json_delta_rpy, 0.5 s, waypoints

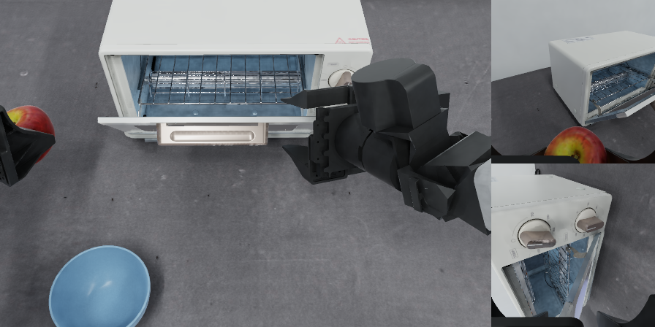R 363 -56 146, 79 29 -54, -56 -3 -83, 60. L 360 277 152, 81 -53 -25, -54 -84 1, 65. Camera -26 17 594, 59 -3 -81, -4 -100 0

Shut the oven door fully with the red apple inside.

{"right": {"position": {"x": -44.9, "y": 8.6, "z": -30.7}, "rotation": {"roll": 0.7, "pitch": -6.0, "yaw": 0.5}, "grip": 0.55}, "left": {"position": {"x": 0.0, "y": -0.2, "z": 0.2}, "grip": 0.74}}
